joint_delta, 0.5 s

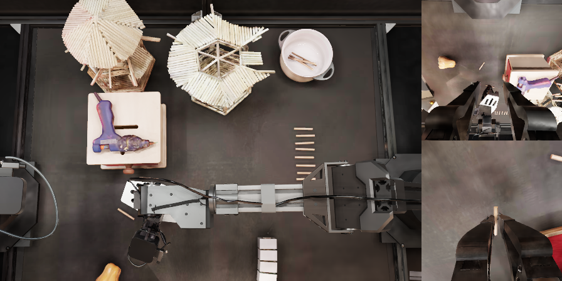R joints 0 48 -37 -1 80 -72, 2 81 38, 0 -3 -100, 30 95 -3, 3. L joints 0 -48 36 4 89 0, 12 316 246, 1 -26 -97, 100 2 1, 32. Camera -2 -3 871, 16 -1 -99, -1 -100 1

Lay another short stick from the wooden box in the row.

R499467541500485508497 L500500500500500500501
